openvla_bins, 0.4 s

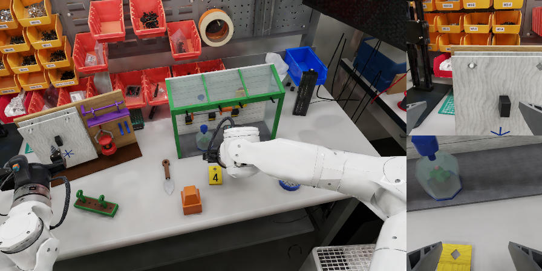R 67 72 892, -6 10 99, 100 -5 7, 59. L -449 50 749, -40 -54 74, 91 -32 26, 82. Camera 774, -3 -69 -73

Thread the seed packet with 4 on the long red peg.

118 142 120 85 137 128 183 128 128 128 128 128 128 255
